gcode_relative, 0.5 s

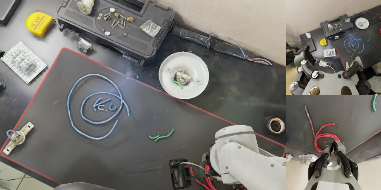R 344 -124 52, 1 1 -100, 82 57 1, 3. L 355 449 288, 76 -31 -57, -38 -92 -1, 121. Camera 197 6 955, 25 12 -96, 43 -90 0

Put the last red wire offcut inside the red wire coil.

T1 G91 G1 X-0.4 Y-32.6 Z-34.9 A0.2 B0.2 C0.4 S15.4
